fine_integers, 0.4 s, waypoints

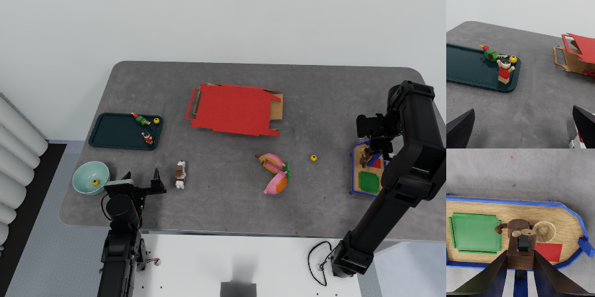R 339 -433 119, -3 -3 -100, 98 -18 -3, 21. L 239 304 109, 97 1 -24, 6 -98 18, 88. Camera -137 34 872, 53 2 -85, 3 -100 -1
33887,-43297,11880,24070,20147,-695,2123,23910,30359,10929,23764,2388,18659,8780

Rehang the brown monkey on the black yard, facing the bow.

34036,-43099,11874,24156,20147,-459,1191,23910,30362,10919,23769,2388,18656,8780
